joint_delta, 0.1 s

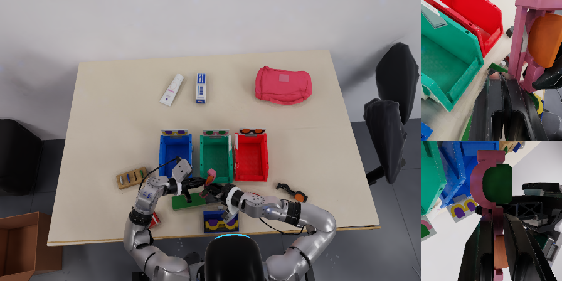R joints -72 -62 62 -35 -59 -10 30, 261 45 163, 44 78 -45, -58 63 52, 9. L joints -44 45 -2 -15 -50 72 -45, 284 63 147, 25 -87 -42, -83 -42 37, 0. Camera 33 38 1035, 41 0 -91, 0 -100 0

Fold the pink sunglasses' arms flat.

R500500500500500500500491 L492501499505498501494501
